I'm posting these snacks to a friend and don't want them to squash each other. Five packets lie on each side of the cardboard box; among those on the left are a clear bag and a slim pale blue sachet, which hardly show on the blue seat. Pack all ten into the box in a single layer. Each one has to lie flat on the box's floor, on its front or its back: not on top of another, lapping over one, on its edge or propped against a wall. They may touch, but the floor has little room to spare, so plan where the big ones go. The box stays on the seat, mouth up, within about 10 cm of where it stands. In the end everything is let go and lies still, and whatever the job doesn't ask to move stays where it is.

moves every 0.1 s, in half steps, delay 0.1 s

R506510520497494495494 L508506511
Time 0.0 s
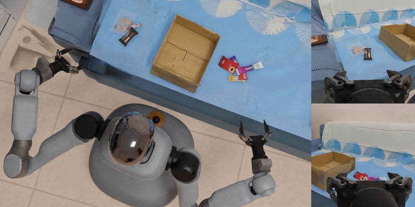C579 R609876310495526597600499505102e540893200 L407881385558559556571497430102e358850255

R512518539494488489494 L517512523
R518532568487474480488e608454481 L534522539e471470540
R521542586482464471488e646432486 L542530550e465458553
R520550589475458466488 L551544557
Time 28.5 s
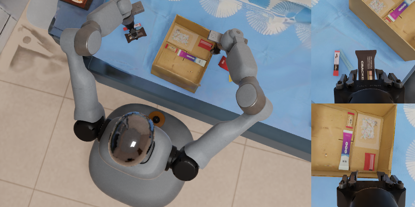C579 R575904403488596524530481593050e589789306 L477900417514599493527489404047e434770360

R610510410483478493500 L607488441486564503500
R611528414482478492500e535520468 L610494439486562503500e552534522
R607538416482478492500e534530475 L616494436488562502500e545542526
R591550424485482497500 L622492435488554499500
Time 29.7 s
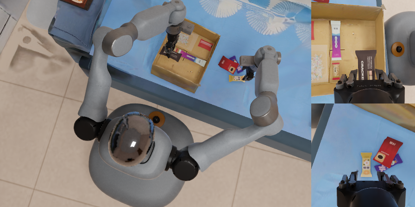C579 R610918373492600502504499600050e599795297 L516897393497596471460473413047e455783366

hold
R497516499 L496518497
R493534499 L494538492
R487554498 L487572480
R483562498 L483596473501502502500e473554539
R483560498 L482604466e469566544
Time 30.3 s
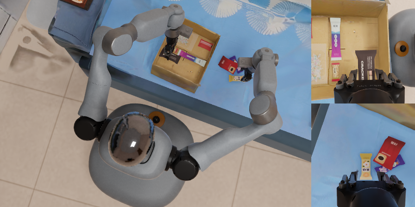C579 R609926373492600502504498600050e599798299 L513910392496597475459475412047e454787368

R488554499 L491600462
R492542502 L492584468
R495534503e506526506 L490570476
R496522505e505520502 L492548484e489538517
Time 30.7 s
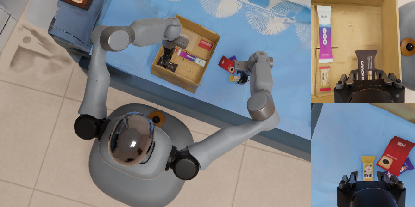C579 R608935372493600501504499600050e599803302 L512926387497596474459475412047e451797374

R495516503 L492534489e485532515
R497508504 L501516493
L502506495
R497498504
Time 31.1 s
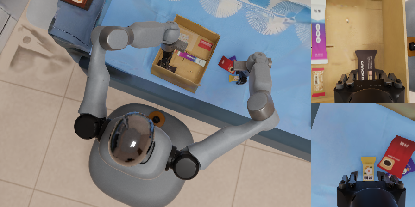C579 R607938372492600501504499600050e600805302 L511931386497596473459474413047e450801376

R497498504
R497498504
R497498504
R497498504
R497498504
R499498503
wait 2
R499498503501500502494 L500500500500500500514
R498498501501500502494 L500500500500500500510
R500500500500500500488 L500500500500500500507
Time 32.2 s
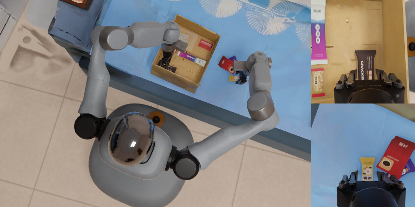C579 R607937373492600502504498600046e600805302 L511931385497596473459474413055e450801376

R502500499500500500488
R500500500500500500488
R500500500500500500488
R500500500500500500488
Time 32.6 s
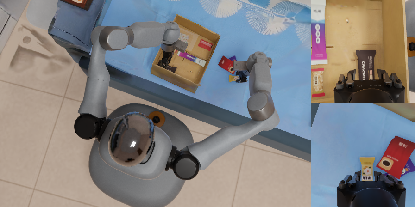C579 R607937373492600502504498600034e600806302 L511931385497596473459474413056e450801376

R500500500500500500488
R500500500500500500494
R500500500500500500494
R500484500500500500494 L503476505
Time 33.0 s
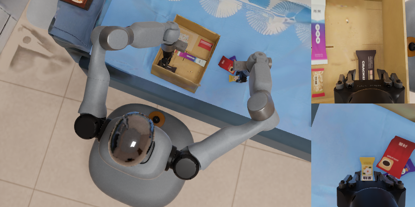C579 R607937373492600502504498600033e600805301 L511931385497596473459474413056e449800376

R500466500500500500504 L506452511
R497440504 L511412526
R494422506500504500500 L513386536
R476408519501510502500 L500376559504494498494e473450483
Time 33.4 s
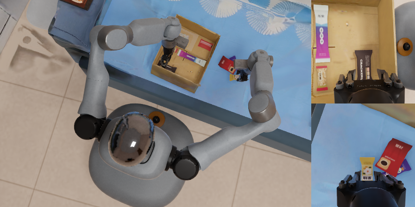C579 R606928373492600501504499600034e599800300 L512916388496596472459472413056e447795374

R461404532501514502500 L484380572504488498494e465456485
R440416550499516503500 L452410589505474497488
R428430561499518503500e476482524 L427438602508468498488
R422450566499518503500e474496536 L402476602506460499488
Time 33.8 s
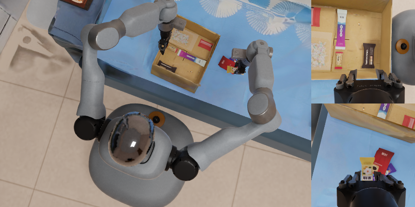C579 R596911381491600501517501599034e595793301 L504898404501597474472476407044e439788372

R415464570499520503500 L400498601506458499488
R412476569497520504500 L396516598505456502489e453508505
R412478569497520504500 L398524597507454501492e462512505
R417478569499518503500 L395534597507456501500
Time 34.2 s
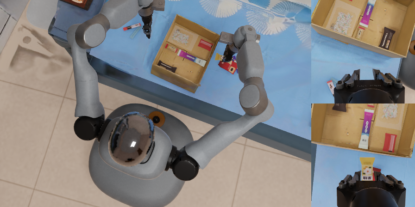C579 R580905394489599501532502595034e588793310 L485900423508598480501480402030e428790373

R414478568499516503500 L394540595504456500500
R424480561498514501500 L406546586504464500500
R433484554498510501500 L413546583505470502500e495542516
R453488539501506502500e475516529 L437534561503480501500e509530513
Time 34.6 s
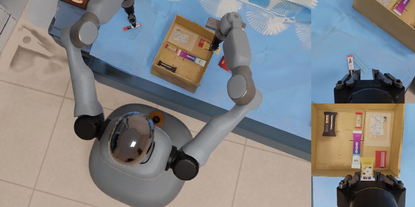C579 R565901406488599501542504591034e580794319 L466908440514598486526483405029e422797375

R467492527e485514519 L450524547504488503500
R482498514 L478510523
R491500505 L493502508
hold
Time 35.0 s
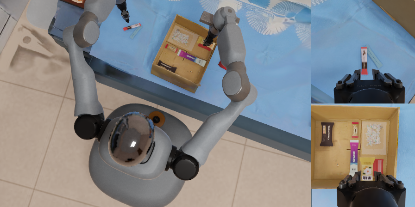C579 R560900410488599503542503591034e577796322 L460912446513598488531484406029e423801377

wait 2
R499522498497502499500 L505516502502500499500
R497542499496502497500 L511534499504500500500
R496578497493500495500 L517554493508502502500
R497600495492500493500 L521562489510502502500
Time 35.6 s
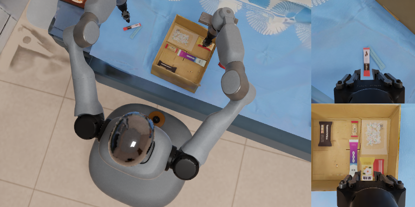C579 R560907410489599501543504590034e576800325 L461917447512599493531489406029e423802377

R498612492494502494500 L519560485506502499500e515506503
R498608492 L513556486e525512505
R500590491 L501544493
R498576492e506556508 L503538496
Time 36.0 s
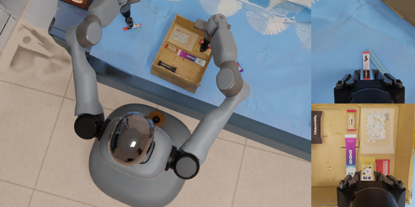C579 R559927409492600499544505590034e574810329 L464928445513599495530492405029e425804378

R500552496e506544503 L504524500
R495536498 L506516499
R499516503 L507506501e519498501
R501506502 L507502501e518496500
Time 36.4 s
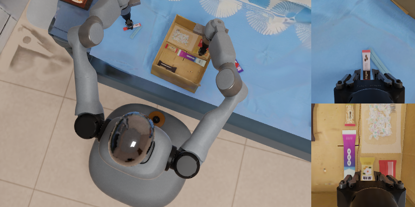C579 R560934409492600498544505589034e575817330 L465931445513599495531491405029e426806379

hold
hold
hold
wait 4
R500500500500498500514 L500500500501500502494
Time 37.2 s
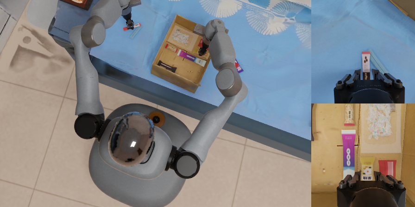C579 R560934409492600498544505590034e575817330 L464931445512599495530492405029e428806379

R500500500500500500510 L500500500501500502494
R499500498500500500507 L501500497498500501488
L501500497500500500488
L500500500500500500488
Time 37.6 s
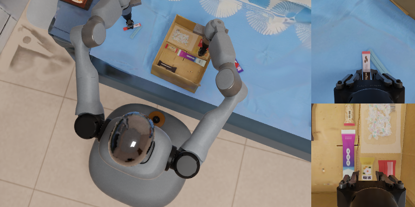C579 R559935409492600498544505590043e575817330 L464932445512599496530492405020e428806379

L501498497499500498490
L501498497499500498494
L500500500500500500494
R501480502 L500476500500500500494
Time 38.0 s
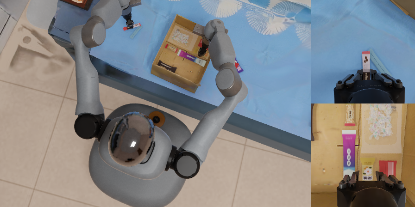C579 R559935409492600498544505590043e575816330 L464932445512599496530492405018e428804378

R501460502 L501452502500500500504
R505426504 L512414498500506500500
R505406504 L520394491500514500500
R514386504 L555394471502524499500
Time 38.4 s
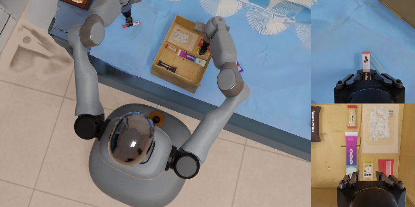C579 R560923409492600498544505590043e576809327 L466918445511599495526492404018e429797376

R520378499 L578406452502532499500
R547392482508504498524 L601438426500540500500e544436468
R571410467515504494524 L611460418502542499500e547450473
R591464445517506493517 L611478411500544500500
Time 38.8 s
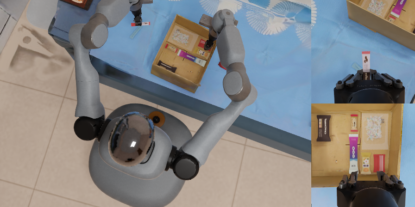C579 R568902406493600504545500589063e582798318 L483904433509599494501494400018e435785370

R593504437517506493500 L612482413500544500500
R592546426514506492500 L614482412500542500500
R588560431514504492500 L612482413500542500500e532494492
R571566437512504496500 L604484420500534500500e522504499
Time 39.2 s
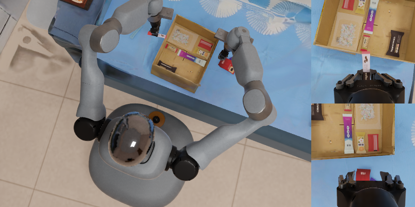C579 R587906396499598517548485586066e596794301 L504901417506600493471495404018e445780366

R562564447510504497500 L605486421498528496500
R542552460e520510469 L576490439499520498500
R529542469502502499500e509504486 L552492457500512500500
R517520484 L524494481e497510506
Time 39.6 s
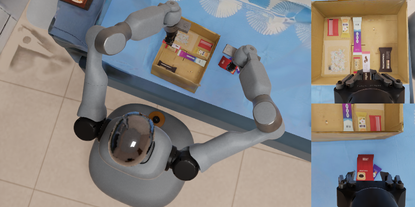C579 R596916389501597523549479585066e602797292 L519899406506600492459495409018e449781366

R508508489 L513496491e490512510
R501502497 L505500493
L502500495
L503498496
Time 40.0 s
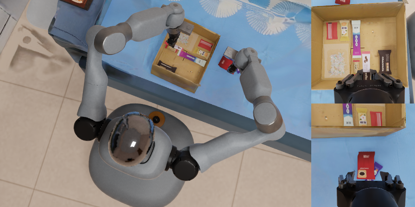C579 R597917387501597523550479584066e602797292 L520899405506600493458496409018e449781366

hold
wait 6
R497516504 L497520499
R494532510 L495540498
R488552516497498499500 L493576495
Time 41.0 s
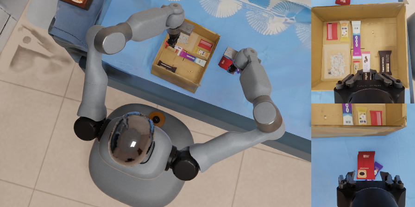C579 R597920388502597523550479584066e602799294 L521902405506600493458496409018e449784368

R484560522 L492600493e492562536
R487558518 L490610490e491574539
R493554513 L498604488
R497542511 L500586491
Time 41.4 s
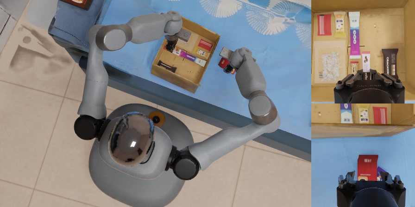C579 R595931391502598522549480585066e600805301 L519922404506600492458495409018e449795373

R497534511e490514524 L498570496
R498522508e490506519 L499548498
R502516504 L499534498e494530510
R503510501 L500518500e490518507
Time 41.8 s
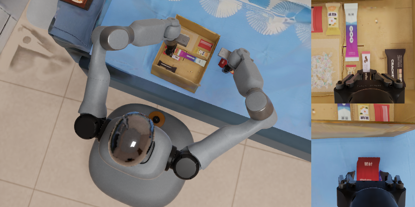C579 R595936393502598522549480585066e599807304 L519932404505600492458495409018e450802376

R501504502 L504506498
hold
hold
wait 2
R500500500500500500494 L500500500501500497514
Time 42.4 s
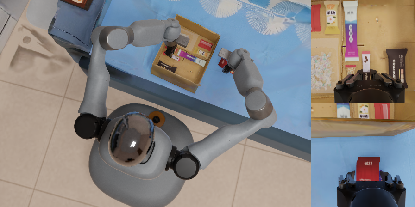C579 R595937393502598522549480585066e599808304 L519933403506600492458495409018e449804377

R500500500500500500494 L500500500501500497510
R500500500500500500488 L499500498500500500507
R500500500500500500488
R500500500500500500488
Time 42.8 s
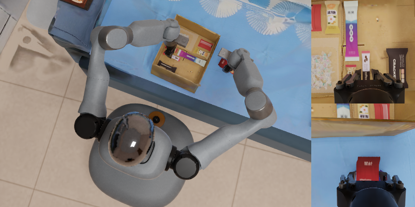C579 R595937393502598522549480585056e599808304 L519933404506600493458496409027e449804377

R500500500500500500488
R500500500500500500494
R500500500500500500494
R499484498500500500494 L500476500
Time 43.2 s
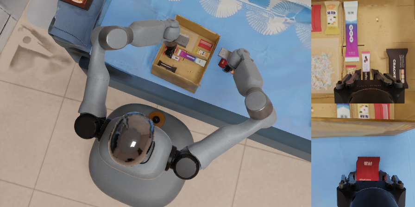C579 R595937393502598522549480585056e599807304 L519933403506600493458496409027e449803377

R498468496500500500504 L501456502
R498438496 L503420505
R499420494498500501500 L500396504
R492400493493498504500 L490378515501492497500
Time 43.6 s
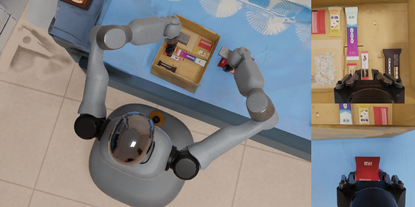C579 R594928391501598521549482585056e598802302 L519919404506600492458495409027e446796374

R486390494488496507500 L476374522501486497500
R469392496486496508500 L446400535504466495506
R453398498484498508500 L426428544505448493506
R429420490482496512500 L412470540502442492500
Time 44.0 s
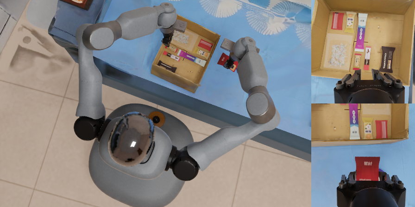C579 R587909388494600508548496588056e595792301 L510899410510599496481498402031e435784370

R415434493482496512500 L414492539502442492500
R402460491482496512500 L416512533502442495500e469452467
R396474492482494512500 L411516538505442497500e480454467
R391486488481494510500e451486544 L411526538505444497500
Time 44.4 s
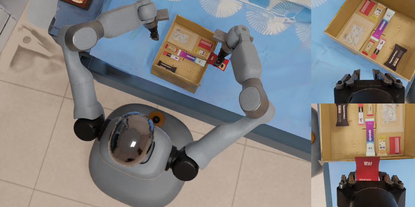C579 R568900385485599493545513588056e587788307 L495899419517598504523500403032e422779366

R391492488482496509500e449488545 L416530533504442495500
R409496487486496508500 L416538533502442495500e468496490
R426496489489498506500 L416540533502444495500e477496492
R444496493493498504500 L411546538504446495500
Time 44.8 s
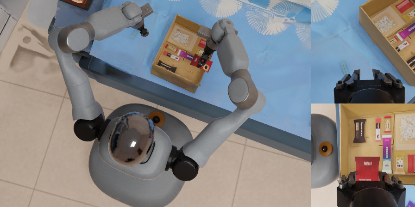C579 R550899382479596483542525587056e580786314 L480905426518597514561500421032e416777364

R454496495 L411550536503450496500
R476498497e479484507 L431544523500466496500e499506503
R490498498e478482505 L450536517499478498500e515498503
R506498499 L472518511501490502500
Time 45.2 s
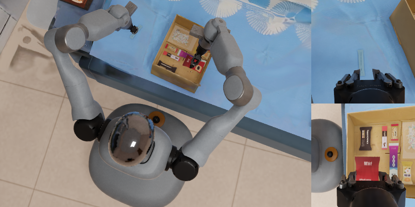C579 R543899382478596481541527587056e577785316 L467912432517597520579499439032e414779364

R504498500 L487506505
L496504500
L496504500
L496502500
L496502500
L496502500
L496502500
L496502500
hold
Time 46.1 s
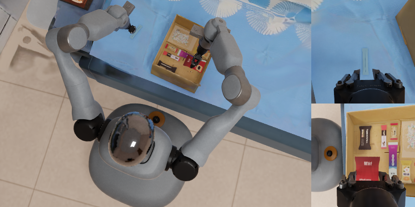C579 R544898382479596481541526587056e576784317 L466913433516597520580499440032e415779364

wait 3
R498520496 L505516504
R496540493 L510532510
R491574480496500502500 L515550515503502501500
R488598473 L519556519e549530528
